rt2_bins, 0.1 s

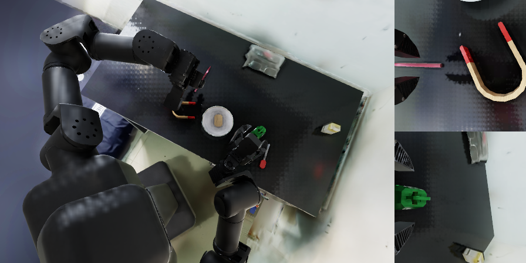R 498 42 61, 84 21 -50, 25 -97 1, 69. L 403 340 62, 29 17 -94, -51 86 0, 28. Camera 228 19 808, 11 19 -98, 87 -49 0

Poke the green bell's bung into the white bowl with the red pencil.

0 128 129 127 128 128 128 66 128 128 127 128 128 128 177
